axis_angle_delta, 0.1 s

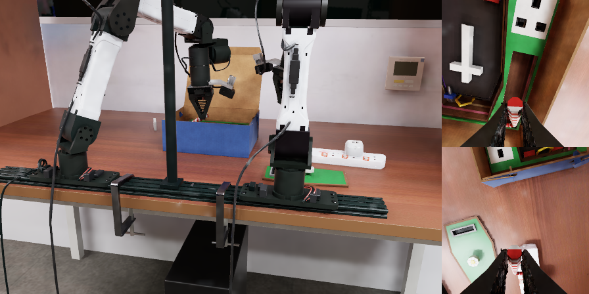R 297 -213 171, 8 18 -98, 97 -26 3, 11. L 314 17 111, 1 -6 -100, -99 -14 0, 12. Camera -749 -257 367, 93 19 -31, 20 -98 1

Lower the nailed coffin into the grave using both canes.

right position: 0.0 0.0 0.0; gripper: 0.0
left position: 0.0 0.0 -0.1; rotation: 0.39 0.78 0.48 0.3; gripper: 0.0
